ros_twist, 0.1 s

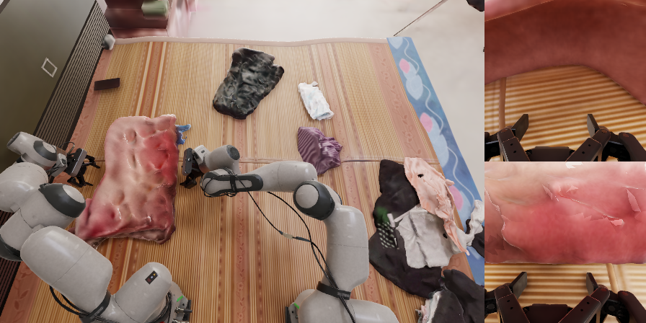R 525 306 19, -5 72 -69, 100 7 1, 89. L 497 721 16, -2 -41 -91, -100 9 -2, 89. Camera 75 5 1134, 44 1 -90, 6 -100 2

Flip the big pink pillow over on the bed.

right_twist: {linear: {x: -0.008, y: 0.062, z: -0.002}, angular: {x: -0.05, y: 0.04, z: 0.03}}
right_gripper: {position: 0.089}
left_twist: {linear: {x: 0.001, y: -0.005, z: 0.007}, angular: {x: 0.09, y: -0.05, z: 0.02}}
left_gripper: {position: 0.089}
